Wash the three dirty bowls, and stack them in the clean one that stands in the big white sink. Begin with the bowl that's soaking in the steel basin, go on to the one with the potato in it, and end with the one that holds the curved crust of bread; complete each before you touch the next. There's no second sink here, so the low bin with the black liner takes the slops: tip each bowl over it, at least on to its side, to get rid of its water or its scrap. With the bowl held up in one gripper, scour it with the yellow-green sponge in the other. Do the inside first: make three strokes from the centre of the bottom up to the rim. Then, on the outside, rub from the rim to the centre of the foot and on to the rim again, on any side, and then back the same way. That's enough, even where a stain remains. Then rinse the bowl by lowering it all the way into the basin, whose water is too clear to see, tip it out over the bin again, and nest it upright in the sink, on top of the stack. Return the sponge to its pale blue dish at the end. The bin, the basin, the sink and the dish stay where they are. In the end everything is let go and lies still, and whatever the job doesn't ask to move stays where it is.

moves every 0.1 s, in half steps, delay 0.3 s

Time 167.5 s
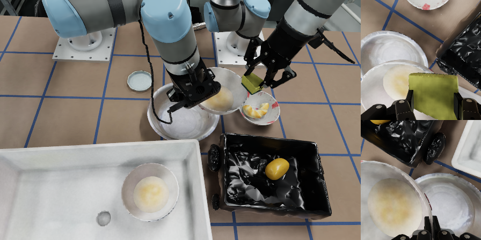C560 R518635340527595514414530458006 L550621346472595489557508418047

L468502510
L484500504
L492500502
L496500502
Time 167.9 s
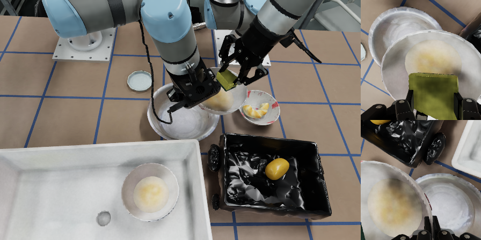C560 R518635340527595514414530458006 L535623349465593490559514421047

hold
hold
hold
L498512496498498498490
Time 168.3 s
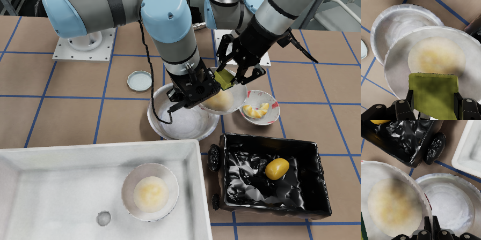C560 R518635340527595514414530458006 L534623349464593490559514421047

L496522492496498498490
L494534488492498496490
L494540486492498496490
L494546484490498496490
L494548484490496496490
L496538488492498496490
L496538486492496496490
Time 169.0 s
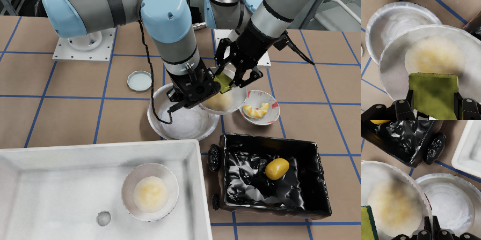C560 R518635340527595514414530458006 L533626348465593487560512421047

L494538486494496496490
L494540484492496496490
L492544484492496496490
L492546482492496496490
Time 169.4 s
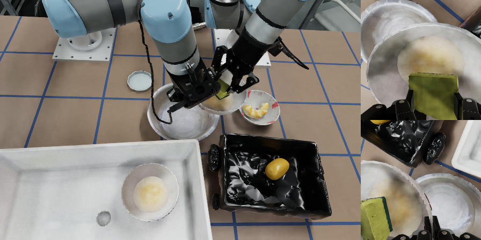C560 R518635340527595514414530458006 L533631346467593483561508421047

L492546482492496496490
L492538486494498498490
L494534490
L496530494
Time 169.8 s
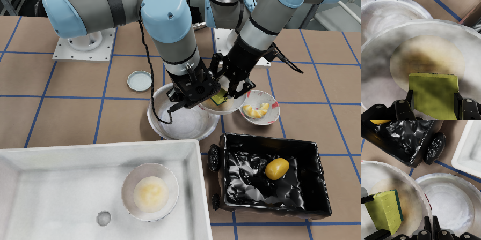C560 R518635340527595514414530458006 L532636344469593479563504422047

L506524508506500492490
L514518520512500486490
L520514530518500480490
L524508536520500478490
